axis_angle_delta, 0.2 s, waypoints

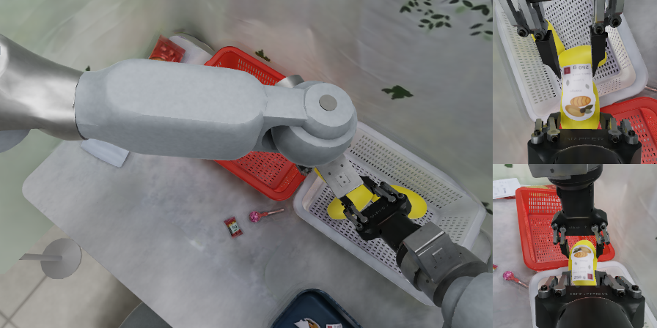R 579 -50 205, 42 61 -67, 91 -32 28, 38. L 618 8 156, 33 -15 -93, -85 39 -37, 60. Camera 352 22 764, 26 17 -95, 57 -82 1

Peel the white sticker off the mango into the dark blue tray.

right position: -0.1 -0.5 0.3; rotation: -0.25 -0.63 -0.74 0.4; gripper: 0.0
left position: 0.0 0.0 0.0; gripper: 1.9
